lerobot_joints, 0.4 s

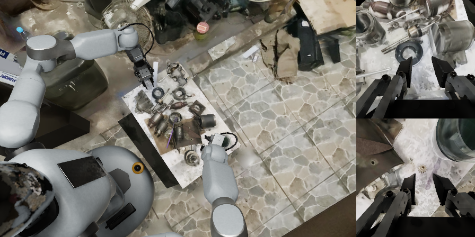R joints 31 62 -113 83 121 -27 11, 502 -179 58, 15 9 -99, 50 -86 0, 30. L joints 10 -39 43 -60 -18 -18 71, 466 274 79, -11 -57 -82, -98 20 0, 35. Camera 306 -146 1288, 14 15 -98, 79 -62 2
{"right_j1.pos": 31.4, "right_j2.pos": 61.9, "right_j3.pos": -113.3, "right_j4.pos": 82.8, "right_j5.pos": 120.8, "right_j6.pos": -27.0, "right_j7.pos": 11.4, "right_grip.pos": 31, "left_j1.pos": 9.9, "left_j2.pos": -39.4, "left_j3.pos": 43.2, "left_j4.pos": -60.1, "left_j5.pos": -18.4, "left_j6.pos": -17.8, "left_j7.pos": 71.4, "left_grip.pos": 36}

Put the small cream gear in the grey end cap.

{"right_j1.pos": 32.6, "right_j2.pos": 63.3, "right_j3.pos": -115.7, "right_j4.pos": 82.9, "right_j5.pos": 122.3, "right_j6.pos": -25.5, "right_j7.pos": 10.4, "right_grip.pos": 32, "left_j1.pos": 10.3, "left_j2.pos": -43.0, "left_j3.pos": 44.0, "left_j4.pos": -55.1, "left_j5.pos": -17.2, "left_j6.pos": -20.1, "left_j7.pos": 70.5, "left_grip.pos": 34}
